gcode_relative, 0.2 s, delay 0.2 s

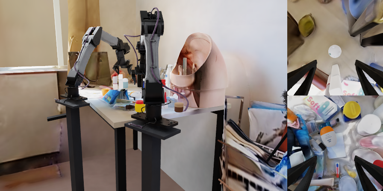R 293 28 111, 27 38 -89, 80 -60 -1, 90. L 501 425 120, 37 17 -91, 41 -91 0, 90. Camera -655 -873 305, 71 67 -20, 69 -73 0

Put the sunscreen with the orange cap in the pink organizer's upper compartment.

T1 G91 G1 X1.3 Y7.7 Z-6.9 A0.0 B0.0 C1.3 S89.6
